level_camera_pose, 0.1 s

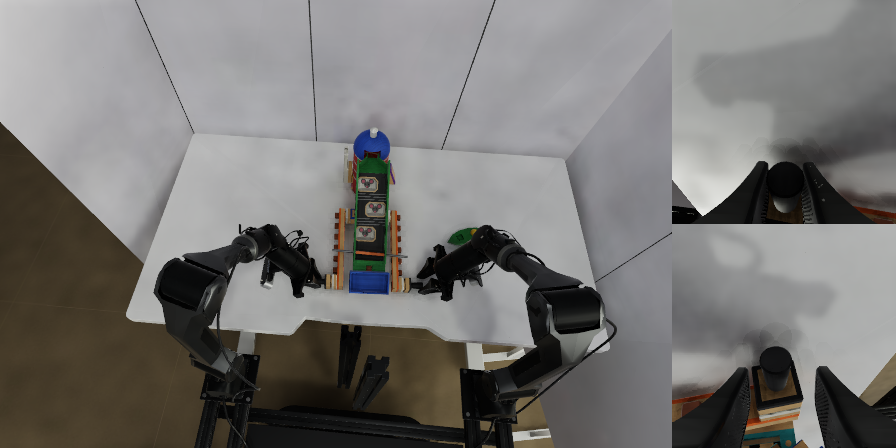R 228 956 369, -51 86 -9, -2 -12 -99, 36. L -47 973 381, 49 87 -10, 4 9 99, 17. Camera 993, 1 87 49, 100 -1 0
R557739342449586491498488401036 L488743345549587490504509599017

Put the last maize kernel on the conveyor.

R569729350460592493516500401031 L488743345549587490504509599000
